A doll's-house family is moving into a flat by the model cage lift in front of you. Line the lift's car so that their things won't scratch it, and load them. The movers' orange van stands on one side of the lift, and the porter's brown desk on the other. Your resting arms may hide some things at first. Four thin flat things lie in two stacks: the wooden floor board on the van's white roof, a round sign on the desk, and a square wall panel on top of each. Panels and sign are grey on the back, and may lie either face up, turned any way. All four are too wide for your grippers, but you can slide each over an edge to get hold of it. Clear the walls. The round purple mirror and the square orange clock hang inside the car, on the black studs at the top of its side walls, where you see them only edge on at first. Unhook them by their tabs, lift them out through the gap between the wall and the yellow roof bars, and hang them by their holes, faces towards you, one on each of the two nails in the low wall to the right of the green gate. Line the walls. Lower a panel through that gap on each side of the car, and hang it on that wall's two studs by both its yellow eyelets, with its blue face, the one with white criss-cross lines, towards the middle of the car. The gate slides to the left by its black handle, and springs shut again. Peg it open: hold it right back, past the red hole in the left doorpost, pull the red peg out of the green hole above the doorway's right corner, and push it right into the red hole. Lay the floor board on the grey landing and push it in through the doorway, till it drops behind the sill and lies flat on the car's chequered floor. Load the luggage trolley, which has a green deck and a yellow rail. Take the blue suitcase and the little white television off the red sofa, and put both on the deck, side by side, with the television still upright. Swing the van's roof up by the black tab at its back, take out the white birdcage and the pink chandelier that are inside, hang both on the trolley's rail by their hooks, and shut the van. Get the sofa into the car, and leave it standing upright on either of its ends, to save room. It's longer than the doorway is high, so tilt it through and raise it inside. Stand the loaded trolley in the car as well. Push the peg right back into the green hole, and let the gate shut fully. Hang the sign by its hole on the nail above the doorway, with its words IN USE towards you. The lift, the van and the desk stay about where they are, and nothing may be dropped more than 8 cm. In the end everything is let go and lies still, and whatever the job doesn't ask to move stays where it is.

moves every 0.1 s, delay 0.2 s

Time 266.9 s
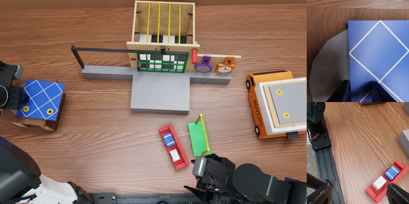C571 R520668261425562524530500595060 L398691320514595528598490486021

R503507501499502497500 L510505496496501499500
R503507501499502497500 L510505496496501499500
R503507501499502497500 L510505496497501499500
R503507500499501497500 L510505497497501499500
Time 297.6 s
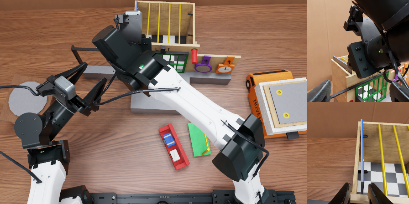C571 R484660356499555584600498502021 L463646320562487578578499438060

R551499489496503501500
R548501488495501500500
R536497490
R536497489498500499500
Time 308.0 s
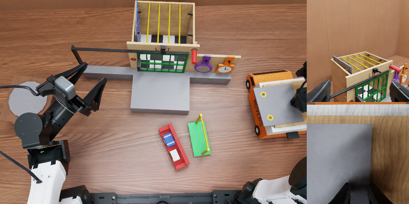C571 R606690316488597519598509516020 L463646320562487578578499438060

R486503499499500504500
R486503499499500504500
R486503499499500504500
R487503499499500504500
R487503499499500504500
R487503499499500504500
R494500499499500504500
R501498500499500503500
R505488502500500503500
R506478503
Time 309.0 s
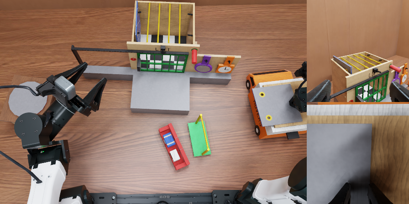C571 R606690316488598519598509515020 L463646320562487578578499438060

R503465504502497498520
R499454507505494494521
R488461503505489489510
R478470499505485483500
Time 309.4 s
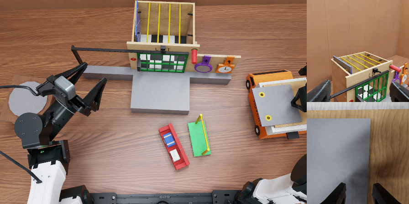C571 R606685314485598514598513515035 L463646320562487578578499438060

R471476493506483480500
R471482486505483479500
R476488483504484479500
R478491482504485479500
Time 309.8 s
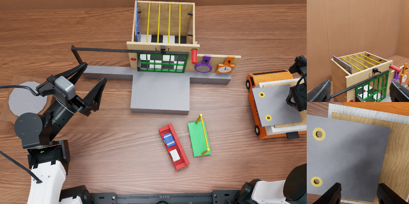C571 R600678314494599515596501528040 L463646320562487578578499438060

R481492482505485478500
R482492482506485478500
R485493481508486478500
R488494481509487479500
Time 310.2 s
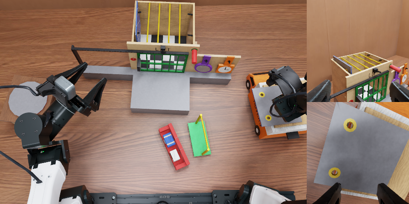C571 R590677309510597521587482546040 L463646320562487578578499438060

R491495481510487479500
R492495483510487479500
R494497483511488479500
R496497484513488480500
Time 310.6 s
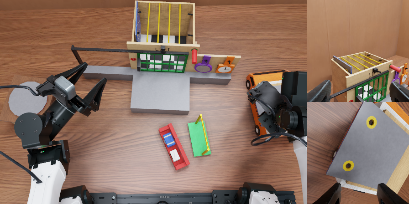C571 R584677303524591532572461557040 L463646320562487578578499438060

R498499485514489480500
R499499486515489481500
R500501488516490482500
R501502489518491483500
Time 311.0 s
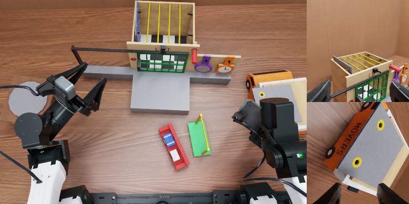C571 R579678297534579551550439561040 L463646320562487578578499438060

R501504492519492484500
R502505493520493485500
R501507495521493486500
R501506497522494488500
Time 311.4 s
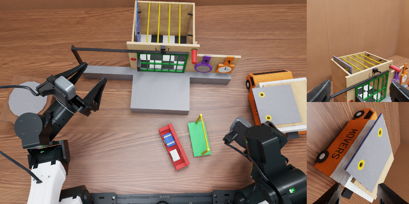C571 R577682294535562570531422554040 L463646320562487578578499438060

R504502499516498491500
R507499503512501494500
R507498506509502496500
R506501506506500497500
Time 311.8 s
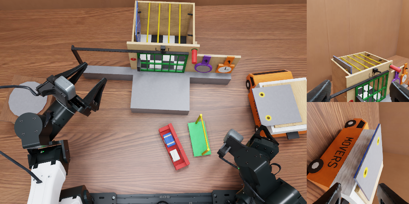C571 R575686294533544583518410541040 L463646320562487578578499438060

R506501503503500497500
R503502504
R501502506
R501503507
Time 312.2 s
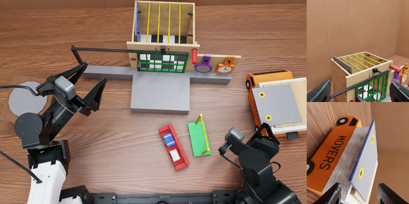C571 R577686296536538585516408535040 L463646320562487578578499438060

R500503507
R498502505
R496501502
R496500501
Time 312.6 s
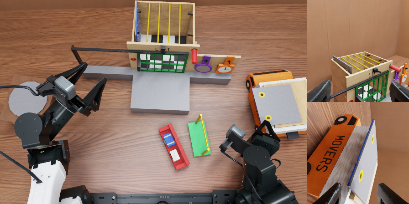C571 R579687298537538585515407534040 L463646320562487578578499438060

R498499501
R498499501
R498498501
R498498501
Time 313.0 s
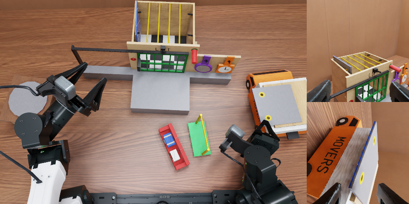C571 R578688298536538585514408535040 L463646320562487578578499438060

R498498501
R498498501
R498498501
R499498501
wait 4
R501501503
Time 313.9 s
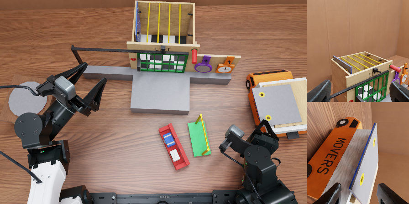C571 R578688298535538586514408535040 L463646320562487578578499438060

R502503506
R503505508500500500500
R502508509
R501510509497499498500
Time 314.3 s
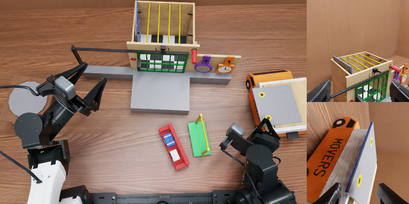C571 R579687300536536586517407532040 L463646320562487578578499438060

R500510508496498498500
R500509506496498498500
R501508506497499499500
R501507506
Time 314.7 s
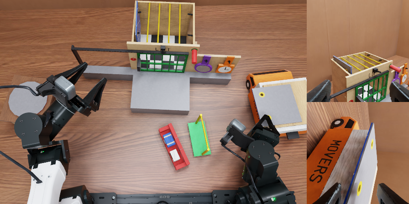C571 R580689303537536586516407532040 L463646320562487578578499438060

R501508506
R500506504
R498505501
R498504500
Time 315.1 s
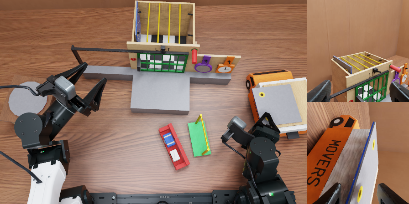C571 R581690305537536585516407532040 L463646320562487578578499438060

R499503500
R499503500
R499502500
R499502500
R499502500
R499502500
R499502500
R499502500
R499502500
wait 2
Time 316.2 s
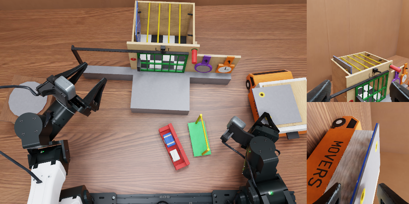C571 R581691305537537585515407534040 L463646320562487578578499438060

hold
R500496500500500500480 L510501511499501501500
R500490501500500500480 L520502521498501502500
R501484501500500500477 L516500520
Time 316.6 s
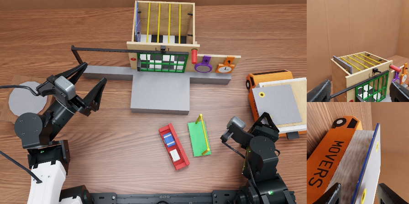C571 R581691305537537585515407534035 L463646320562487577578499437060

R501477503501500500486 L504493514503496502500
R500471504503500500493 L497490508504496501500
R501483502 L497491506503497501500
R502483502499500500492 L498491505503498501500
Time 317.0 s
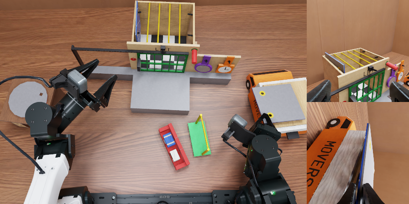C571 R581687306537536586515407533009 L469649324565491576576497435060

R502481504500500500492 L498491505503498501500
R502484504499500500494 L498491505503498501500
R502487503498499500495 L498491505503498501500
R501477502 L498491504503498501500
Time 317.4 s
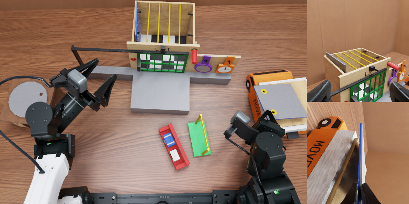C571 R581681307537535586514406532005 L469649324564491576576497435060

R500466501 L498491504503498500500
R496456505502500505496 L499491504503498500500
R494449509505501509497 L499491504
R494452509508502509497 L499491504
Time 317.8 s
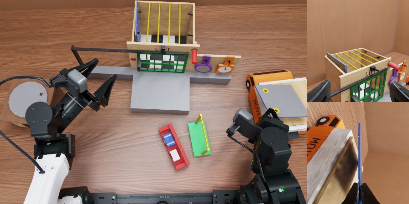C571 R581677307537540584513408537004 L469649324564491576577498436060

R492452512510503513497 L498491504
R488453516510504517497 L498491504
R487454517510504517497 L499491504
R485453518511504519497 L499491504
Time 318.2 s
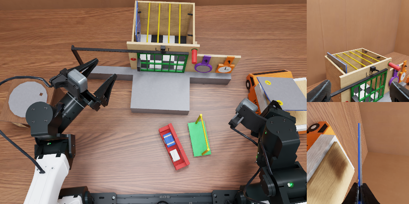C571 R580668309535541584520409537004 L469649324564491577577498436060

R484453519511505520497 L498491504
R486455518510505519497 L498491504
R484456519510505520497 L499492504
R483455521510506521497 L499491504
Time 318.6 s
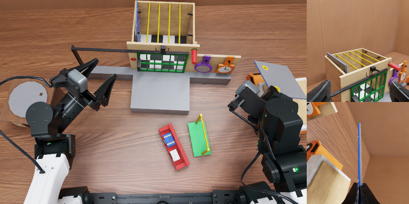C571 R575657317530543585537413532004 L469649324563491577577498436060

R483457519511505520497 L498491503
R482458520510506521497 L498492503
R480459521510506521497 L499492503
R481459521510505520497 L499492503
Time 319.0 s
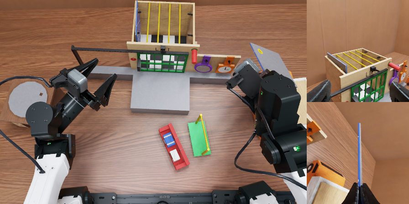C571 R569650324526546585552419528004 L469649324563491577577498436060

R480461521509506521497 L498492503
R478462522509506522497 L498492503
R478464521509505520497 L498492504
R477467521508506521497 L498492504
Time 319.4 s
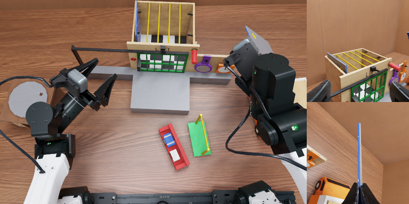C571 R563642332522547585566429522004 L469649324563491577577498436060

R474467522508506522497 L498492503
R476468521508506520497 L498492503
R475470521507506521497 L499492503
R473471522507507522497 L499492503
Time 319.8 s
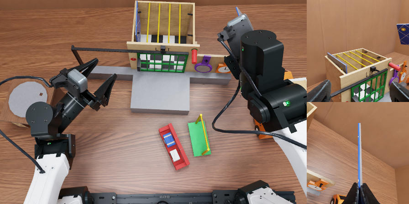C571 R555637340518548586579441517004 L469649324563491577577498436060

R475472520507506520497 L499492503
R473476520507506521497 L498492503
R471476521506507522497 L498491503
R472477519506506520497 L499492503
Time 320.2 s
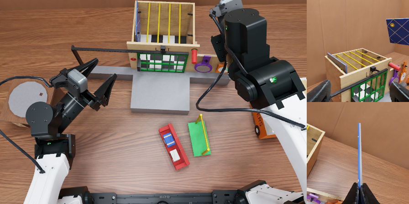C571 R546633348514550586588455512004 L469649324563491577577498436060

R470480519506507521497 L499492503
R469481519505507522497 L499492503
R472480517505507520497 L499492503
R473483516505507520497 L499493503
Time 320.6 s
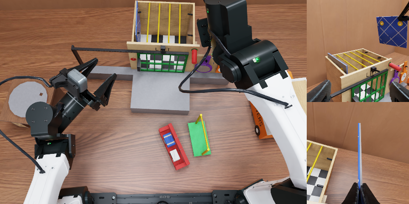C571 R537632356509551586595471507004 L468649325563490577577498436060

R474484513505506518497 L499495502
R475485512505506517497 L499498502
R479486509504505515497 L500498501
R488485505504504511497 L500498501
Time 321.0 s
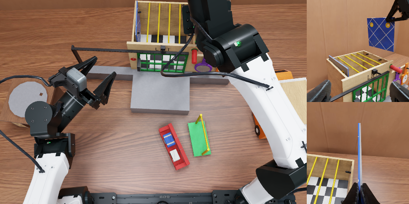C571 R528632362506551586599485502004 L468647325563489577577499437060

R491488502504504509497 L500498501
R492489501504503508497 L499498501
R491491502504502507497 L500498501
R493491502504502506497 L500498501
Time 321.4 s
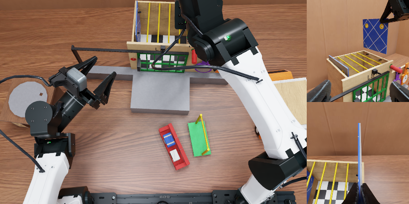C571 R524633364504552585600495498004 L468647325563489577578499437060

R495494501504502504497 L499498501
R495497500503501503497 L499498501
R496502498 L500498501
R498502497 L500498501
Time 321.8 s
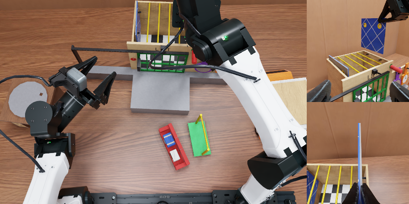C571 R522633365503551586600499497004 L468647325563489577578499437060

R499497497502501502497 L500498501
R499491496503501502497 L499498501
R499486495504501503497 L499498501
R499487495504501503497
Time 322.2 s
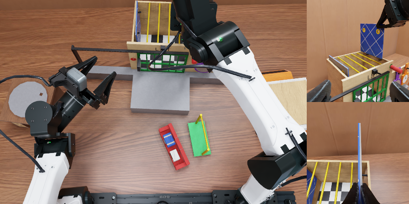C571 R522637366504552585600498497004 L468647325563489577578499437060

R499487495504501502497
R500485495504501502497
R500484495504501502497
R500484495504501502497
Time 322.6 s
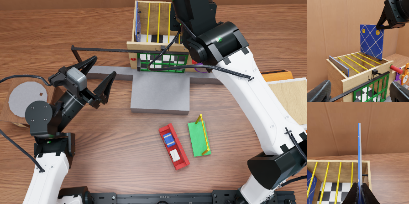C571 R521638366504552585600498497004 L468647325563489577578499437060

R500484495504501502497
R500484495504501502497
R500484495504501502497
R501484495504501502497
R503485496504501502497
R504486497503501502497
R504489497502501501497
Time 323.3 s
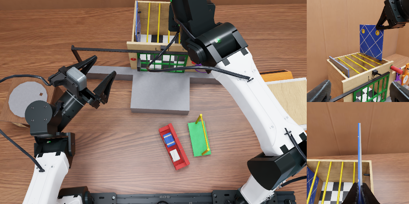C571 R520637366503552586600499498004 L468647325563489577578499437060

R503491498
R503491498
R503491498
R503491498
R503492498
R503491498
R503491498
R503491498
R503491498
R503491498
R503504497
R502517496502501502497
R502532495
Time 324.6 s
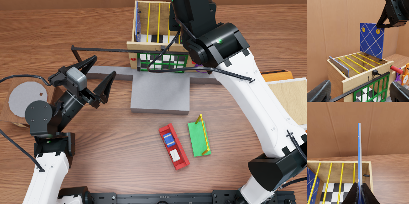C571 R521636365503551586600499497004 L468647325563489577578499437060

R501544495
R500548497
R501545498
R502530497
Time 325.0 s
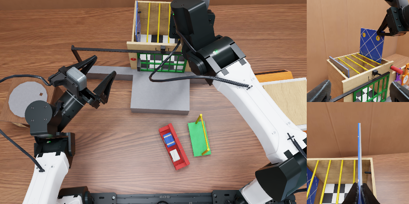C571 R521644365502548588600502497004 L468647325563489577578499437060

R504524497499499500497
R505519497
R506518497500498500497
R506519498
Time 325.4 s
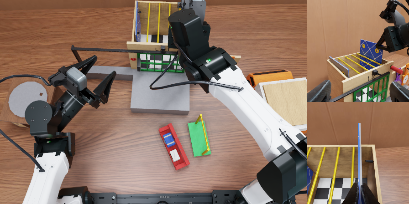C571 R521654364502549587600502497004 L468647325563489577578499437060

R505518499498497500497
R503514499498497500497
R504513500498497499497
R504512500
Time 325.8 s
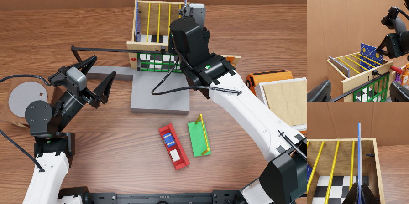C571 R521658364501548588600503498004 L468647325563489577578499437060

R504513500
R504514500
R504514500
R505515500
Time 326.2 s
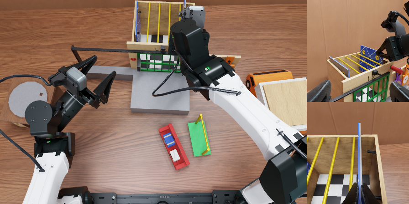C571 R521661364499548588600503499004 L468647325563489577578499437060

R505513500
R505510500
R504508500
R504507500
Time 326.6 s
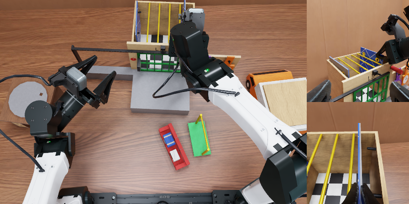C571 R521663364499548588600503499004 L468647325563489577578499437060

R504507500
R504507500
R504507500
R503506500
R502503500
hold
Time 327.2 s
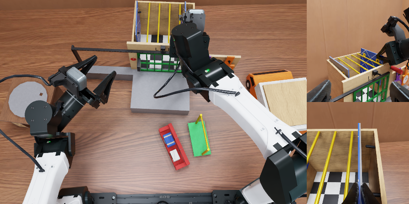C571 R522664364499549587600502499004 L468647325563489577578499437060

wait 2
R503500500500502500497
R506500500500503499497
R508500500500504499497
R511500500500505498497
R511500500500505498497
R510501500500504498497
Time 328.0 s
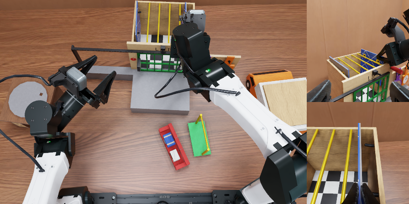C571 R522665364499550587600502500004 L468647325563489577578499437060

R510501500500504498497
R509502500499503498497
R509501500499503499497
R509501500499503499497
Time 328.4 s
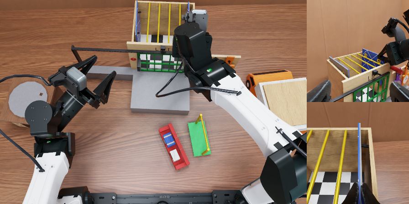C571 R524665364501550587600501498004 L468647325563489577578499437060

R508501499500504498497
R508500498500506497497
R507500498500506497497
R506499498501505498497
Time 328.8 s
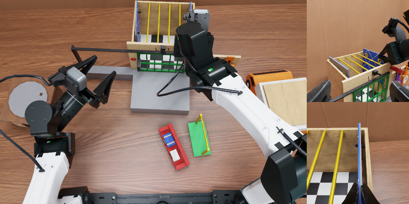C571 R526665364503550587600500496004 L468647325563489577578499437060

R505498500501504499497
R505499500501504499497
R505499499501504499497
R505499499501504499497
R505499499501504499497
R505499499501504499497
R505499499501504499497
R505499500501504498497
R505499500501504498497
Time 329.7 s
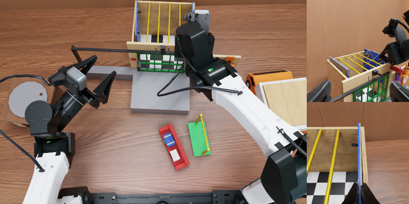C571 R526665364505550586600499495004 L468647325563489577578499437060

R506499500501503498497
R506499500500503498497
R505499500500503498497
R504499500500503498497
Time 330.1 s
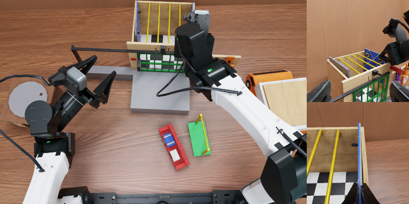C571 R526665364505550587600500494004 L468647325563489577578499437060

R505499500500503498497
R505499501500503498497
R505499501500503498497
R505499500500502498497
R505499500500502498497
R504499500500502498497
R504499500500502498497
R504499500500502498497
R504499500500502498497
R504499500
R504499500500502498524 L506512504494495502476
R504499500500502498524 L512525509489489504477
R501490493500500499516 L515530512487483506489
R496483487499497501500 L510527515489478508500
